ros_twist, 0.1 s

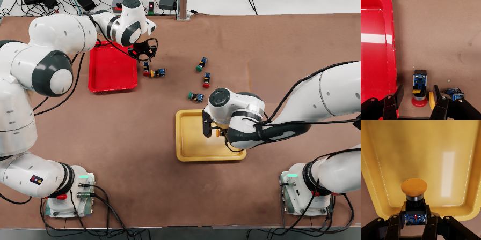R 195 -196 85, -4 -27 -96, 100 -2 -4, 38. L 612 218 74, 0 0 -100, 9 -100 0, 56. Camera -93 27 1032, 35 0 -94, -1 -100 -1

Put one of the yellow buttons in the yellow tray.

right_twist: {linear: {x: -0.020, y: -0.010, z: -0.002}, angular: {x: 0.03, y: 0.03, z: -0.02}}
right_gripper: {position: 0.000}
left_twist: {linear: {x: 0.000, y: 0.000, z: 0.000}, angular: {x: 0.00, y: 0.00, z: 0.00}}
left_gripper: {position: 0.056}
